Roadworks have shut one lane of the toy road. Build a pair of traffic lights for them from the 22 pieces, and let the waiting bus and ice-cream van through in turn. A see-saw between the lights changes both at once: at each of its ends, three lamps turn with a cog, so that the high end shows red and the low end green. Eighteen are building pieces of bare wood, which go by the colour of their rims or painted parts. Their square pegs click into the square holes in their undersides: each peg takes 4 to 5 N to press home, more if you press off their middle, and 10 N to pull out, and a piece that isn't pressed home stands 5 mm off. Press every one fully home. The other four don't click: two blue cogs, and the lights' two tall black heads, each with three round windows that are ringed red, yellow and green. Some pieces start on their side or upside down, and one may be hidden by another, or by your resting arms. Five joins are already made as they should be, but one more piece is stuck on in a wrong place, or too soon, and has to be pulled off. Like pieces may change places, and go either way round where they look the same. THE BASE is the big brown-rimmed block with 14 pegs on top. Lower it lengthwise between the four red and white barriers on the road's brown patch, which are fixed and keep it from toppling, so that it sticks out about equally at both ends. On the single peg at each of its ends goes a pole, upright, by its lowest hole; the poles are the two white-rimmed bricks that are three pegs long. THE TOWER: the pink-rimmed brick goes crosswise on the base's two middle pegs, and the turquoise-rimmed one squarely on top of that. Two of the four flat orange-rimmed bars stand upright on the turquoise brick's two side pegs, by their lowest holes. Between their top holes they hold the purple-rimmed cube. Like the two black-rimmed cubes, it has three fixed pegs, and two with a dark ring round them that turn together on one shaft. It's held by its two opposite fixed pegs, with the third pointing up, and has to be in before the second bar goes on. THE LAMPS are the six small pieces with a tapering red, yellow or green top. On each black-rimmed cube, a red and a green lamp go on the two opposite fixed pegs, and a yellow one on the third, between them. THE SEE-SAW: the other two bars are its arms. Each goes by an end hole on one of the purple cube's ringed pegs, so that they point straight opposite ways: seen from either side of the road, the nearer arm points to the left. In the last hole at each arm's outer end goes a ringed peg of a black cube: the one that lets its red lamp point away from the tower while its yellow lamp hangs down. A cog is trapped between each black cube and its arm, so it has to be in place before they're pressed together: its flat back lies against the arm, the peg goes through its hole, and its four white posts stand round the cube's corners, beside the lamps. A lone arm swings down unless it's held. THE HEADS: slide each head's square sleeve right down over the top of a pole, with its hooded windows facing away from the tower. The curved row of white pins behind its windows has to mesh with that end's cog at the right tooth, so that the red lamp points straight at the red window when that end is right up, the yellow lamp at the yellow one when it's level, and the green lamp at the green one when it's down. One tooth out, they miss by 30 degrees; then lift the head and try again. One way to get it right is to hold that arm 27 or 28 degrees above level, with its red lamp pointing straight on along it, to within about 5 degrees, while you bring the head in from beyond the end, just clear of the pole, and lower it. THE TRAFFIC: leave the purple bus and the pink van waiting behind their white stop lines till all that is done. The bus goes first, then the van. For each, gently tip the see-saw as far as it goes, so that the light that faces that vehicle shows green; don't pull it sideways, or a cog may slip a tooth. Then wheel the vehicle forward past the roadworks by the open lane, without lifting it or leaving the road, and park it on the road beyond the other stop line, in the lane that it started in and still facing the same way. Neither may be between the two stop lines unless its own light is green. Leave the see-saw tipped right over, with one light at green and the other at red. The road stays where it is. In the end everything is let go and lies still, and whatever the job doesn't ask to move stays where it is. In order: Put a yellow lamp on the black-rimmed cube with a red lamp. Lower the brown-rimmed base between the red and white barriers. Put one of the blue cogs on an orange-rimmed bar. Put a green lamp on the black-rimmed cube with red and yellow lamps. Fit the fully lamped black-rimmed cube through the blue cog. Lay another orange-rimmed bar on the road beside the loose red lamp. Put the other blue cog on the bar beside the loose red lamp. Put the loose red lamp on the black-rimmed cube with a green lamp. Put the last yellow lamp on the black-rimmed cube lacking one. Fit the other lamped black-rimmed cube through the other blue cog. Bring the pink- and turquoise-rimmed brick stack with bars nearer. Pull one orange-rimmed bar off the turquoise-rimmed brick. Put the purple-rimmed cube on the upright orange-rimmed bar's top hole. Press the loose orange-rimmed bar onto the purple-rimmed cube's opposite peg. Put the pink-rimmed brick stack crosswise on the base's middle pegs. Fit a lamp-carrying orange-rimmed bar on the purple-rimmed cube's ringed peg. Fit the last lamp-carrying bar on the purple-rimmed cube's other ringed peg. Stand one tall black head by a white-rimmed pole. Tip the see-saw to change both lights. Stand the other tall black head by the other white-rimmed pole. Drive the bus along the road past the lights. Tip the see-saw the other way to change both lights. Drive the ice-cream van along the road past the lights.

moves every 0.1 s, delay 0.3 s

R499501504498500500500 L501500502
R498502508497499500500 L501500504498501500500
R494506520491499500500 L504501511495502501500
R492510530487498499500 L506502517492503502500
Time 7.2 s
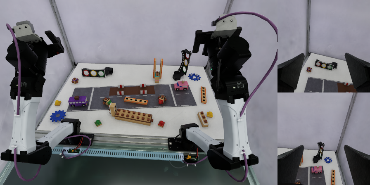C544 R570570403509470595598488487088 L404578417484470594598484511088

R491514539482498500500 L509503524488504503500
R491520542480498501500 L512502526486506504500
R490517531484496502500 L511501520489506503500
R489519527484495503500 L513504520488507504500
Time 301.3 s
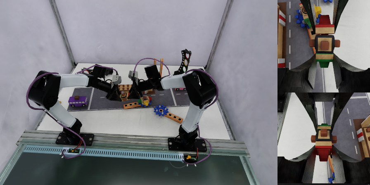C544 R483674424407537503503499600031 L476679425587549498497500400031

R487502489500494502490 L533448499515514479490
R487502489500494502490 L533448499515514479490
R488502490500494502490 L533448499515514479490
R487502489500494502490 L533448499515514479490
R488502490500494502490 L533448499515514479490
R487502490500494502490 L533448499515514479490
R488502490500494502490 L533448499515514479490
R487502490500494502490 L533448499515514479490
R487502489500494502490 L533448499515514479490
R490501492500495502490 L528456499513512483490
R493501494500496501490 L522464499510510486490
R495501496500497501490 L517472499508508489490
R497501498500498501490 L513479499506506492490
R499501499499500500490 L509485499504504495490
R501500501 L506490498503503497490
R502500502499501500490 L503494498502502498490
R502500502 L503494498
L501497498501501499490
L500500498500500501490
L498502498499500502490
L496505498498499503490
L495507498498498504490
L493509498497498504490
L493509498497498504490
L494509498497498504490
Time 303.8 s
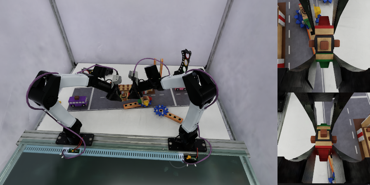C544 R483674424407537503503500600031 L476679425587549497497499400031

L494509498498498504490
L493509498498498504490
L493509498498498504490
L493509498498498504490
L493509498498498504490
L493509498498498504490
L494509498498498504490
L494509498497498504490
L494508498498498504490
L494508498498498504490
L495508498498498504490
L495508498498498504490
L495508498498498504490
L494508498498498504490
L494508499498498504490
L497504499499499502490
L500500499500500500490
L500500499500500500518
L500500500500500500518
L500500500500500500517
R498499498
R496499496 L501498502
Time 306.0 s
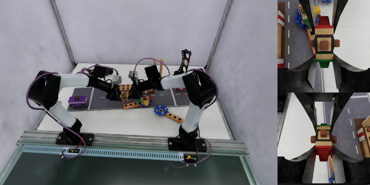C544 R483674424407537503503500600031 L476679425587549497497499400031

R496499496 L501497503
R496499497 L502498502
R496499497 L497498502
R497499497 L493498502
R497499497 L483497502
R496499497 L475496503
R496499497 L474488508501500498506
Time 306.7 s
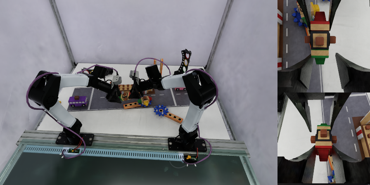C544 R484674425407537504505501600031 L475680424586551496497497400047

R496499497 L479479511500500498506
R499497496 L488468521498497500505
R502496495 L493465528495494502500
R508492494501500500490 L491473528490489505500
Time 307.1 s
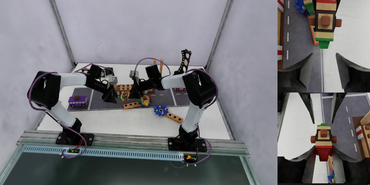C544 R484674425407537504505501600031 L467681427584554499502495400051

R514487493 L487483527487485508500
R522482493502502500490 L481491523485480511500
R525481493503502500490 L479495522484478511500
R532482492502504499490 L477497520485476511500
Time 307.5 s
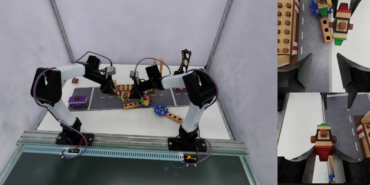C544 R485674425408538504506502600031 L465672436583556503508494401053

R537484492500505499490 L475497520486475511500
R527490491499503499490 L482498515490481508500
R528491491499504498490 L483498514491483507500
R530492490498505498490 L484498513492483506500
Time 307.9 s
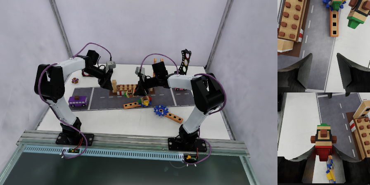C544 R494667426408538512513500599031 L460670442575566510527483405053

R534491491498506498490 L483498514493483506500
R540488493499510498490 L482497515493482506500
R539489491498510497490 L482497515494481506500
R536491490497510497490 L482497515494481506500
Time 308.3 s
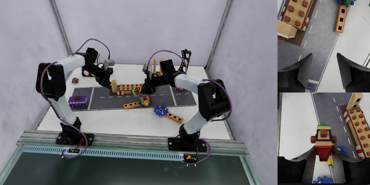C544 R504663426411540521523501597031 L455671446567573514543477413053

R538492490497512496490 L481498515494480506500
R539491491497514496490 L480498516494479506500
R534490493498512496490 L481498515495481506500
R536489494498514495490 L479498515495479506500
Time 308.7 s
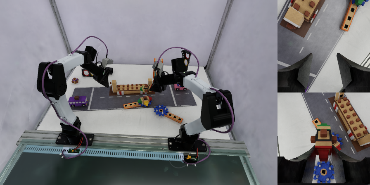C544 R518659426415542533537501593031 L450671448559578518557475422053

R538488495498516494490 L478498515494478507500
R530489496499513495490 L481497514496481505500
R532487495500515494490 L479497514496479506500
R533488494499516494490 L477498513496477506500
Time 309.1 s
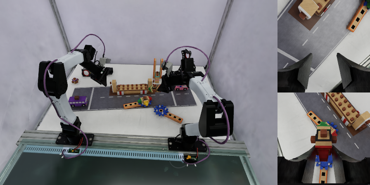C544 R530658424423546544552505586031 L445672451550584522571475434053

R528489496499513495490 L481497512497481505500
R528489497499514495490 L480498513498481505500
R524490496499512495490 L481498512498482505500
R525491496499513495490 L481498512499481505500
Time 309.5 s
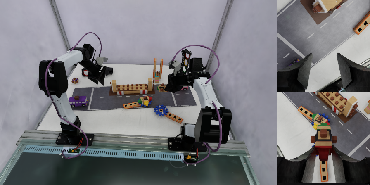C544 R540656422433550555566505575031 L440672453541588525583476449053

R519490498500510496490 L485497511500485504500
R515490498500508496490 L486496510500486503500
R513491499500507496490 L488496510501488502500
R513491500500507497490 L488496511501488502500
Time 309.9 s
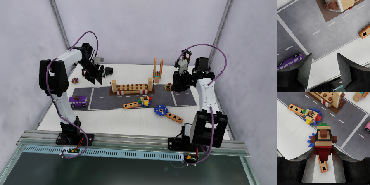C544 R547655421442553562575506566031 L436673455533591527590479461053

R513490501501507497490 L488496510501489502500
R511490501501506497490 L489496510501490502500
R511489501501506497490 L490496510502490502500
R511489501501506497490 L490496510502490502500
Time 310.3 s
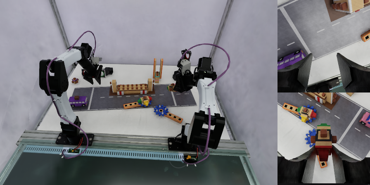C544 R552654420449556565581505559031 L432673455527592528594481471053

R509489501501505497490 L491496510502491502500
R506491501502504498490 L492496509502493501500
R503491501502502498490 L494496509503495501500
R502491501502501498490 L495496509503496500500
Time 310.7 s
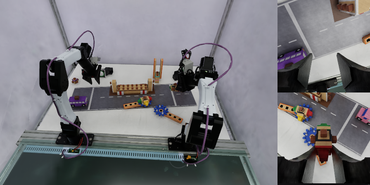C544 R555654420454558567584505554031 L430673456523593528596483477053

R502492502 L496495509503496500500
R501492502 L496495509503497500500
R502492503503501498490 L497495508503497500500
R502491503503501498490 L496495509503497500500
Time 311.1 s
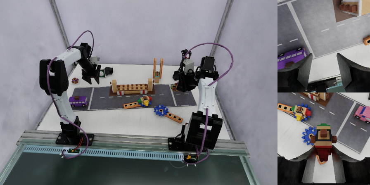C544 R556653420455558568585505552031 L430673456522593529597484479053

R501491503503501498490 L496496508503497500500
R501491503503501498490 L496496508503497500500
R501491503503500498490 L497495509503497500500
R501491503503500499490 L496496509503497500500
R501491503503500499490 L496496509503497500500
R501492503503500499490 L496496508503497500500
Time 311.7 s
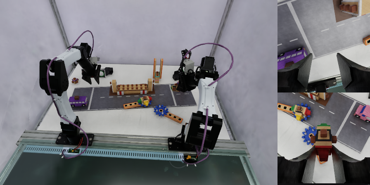C544 R556654419456559568586505552031 L430673456522593529597484480053

R500492503503499499490 L497495508503497500500
R500492503503499499490 L497495508503497500500
R499492503503499499490 L496495508503497500500
R499491503503499499490 L496496508503497500500
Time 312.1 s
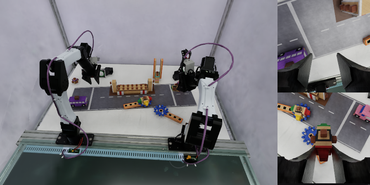C544 R556654419456559568586505551031 L430673456522593528597484480053

R499491503503499498490 L497495509503497500500
R499491503503499499490 L497495509503497500500
R499491503503499499490 L497495509503497500500
R499491503503499499490 L497496508503497500500
R499492503503499499490 L497496508503497500500
R499492503503499499490 L497496508503497500500
R499492503503499499490 L497496508503497500500
R499492503503499499490 L497496508503497500500
R512490504501507497490 L488497509502490502500
R526488504499514496490 L480498511501483505500
R539490510497520496490 L473499511500477507500
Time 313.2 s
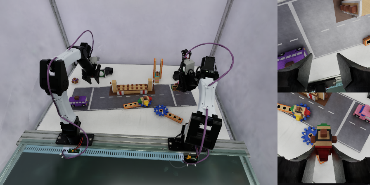C544 R557653419456558568586505551031 L430673456521593529597484481053

R546493514495524496490 L471500511500474508500
R534500512495518498490 L477499508500479506500
R529503520495515498490 L477499507501479506500
R528501528497514498490 L477499507501479506500
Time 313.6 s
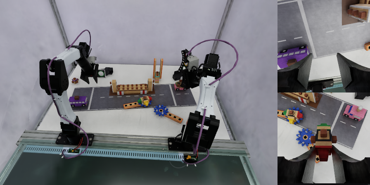C544 R562649421464557574590501543031 L426673458516594530599487490053

R527497529500512497490 L479499507501481506500
R523494530502510497490 L475499506501478507500
R518495527503508497490 L472499506502476507500
R512493520504505497490 L468499505502473508500
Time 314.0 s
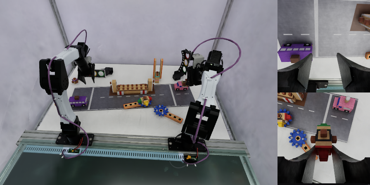C544 R571650426477564573596504527031 L419674459503595530599493511053

R509493515504504497490 L465500505503471509500
R505494510504502497490 L465500504503471510500
R503495507503501497490 L465500504504471511500
R502495507503501497490 L464500502504471511500
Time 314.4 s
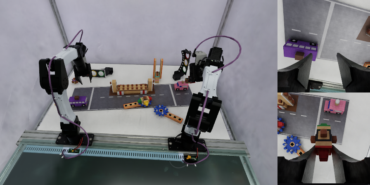C544 R576651432482565574598504520031 L413674459493595530596498528053

R502495506502500498490 L463501501505471512500
R502496506502500498490 L462502499505470512500
R502496506502500498490 L462503497506470513500
R501497505 L462504495506471513500
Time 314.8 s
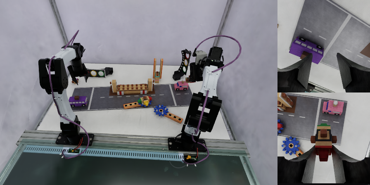C544 R577650433484564575598503519031 L404675460477593527584505554053

R501497505 L461506493506471513500
R501497505 L461508490506471514500
R502497505 L461507490507471514500
R502497505 L461507488508472515500
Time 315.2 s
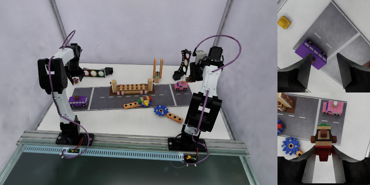C544 R577650433484564575598503519031 L395674459462589524567509574053

R502497505 L461506487509472516500
R501497504 L460507484510473517500
R501496504502500498490 L461505482511473517500
R501497504 L462507476512474518500
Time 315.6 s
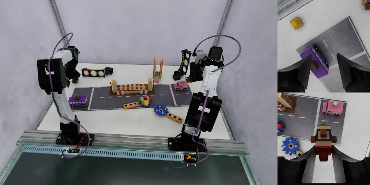C544 R577650433484564575598503519031 L386676457448584516546511588053

R501497503 L463506473513474519500
R501497503 L472501479512481516500
R501498503 L476501482511485514500
R501498503 L480503485510489512500
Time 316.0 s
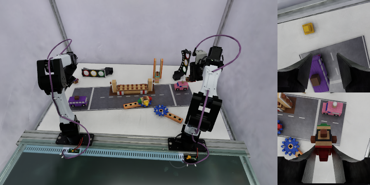C544 R577650434484564575598502519031 L377682451436577506523511597053

R501498503 L482506482508490511500
R501498502 L484505484507491510500
R501498502 L485503490506493509500
R501498502 L486502493506495508500
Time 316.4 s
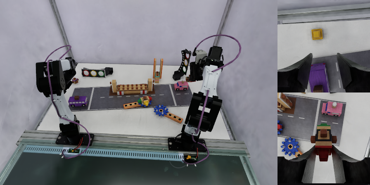C544 R577650434484564575598502519031 L372685445430571502510507599053

R501498502 L486502494505496507500
R501498502 L487503493504496507500
R501498502 L488501494503497506500
R500499502 L489501494503497506500
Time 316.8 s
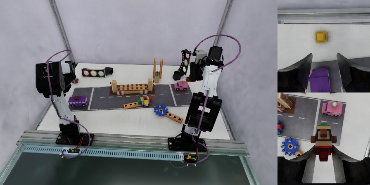C544 R577650434484564575598502519031 L370688442428569501506505600053

L488502494502498506500
L490501494501498506500
L491499494501498506500
L492497494500498505500
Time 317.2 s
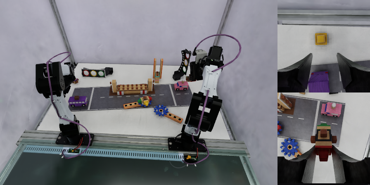C544 R577649434485563576598501519031 L369691442427569502504502600053

L492498493499499505500
L492498492499499505500
L492498492499499505500
L493498492499499505500
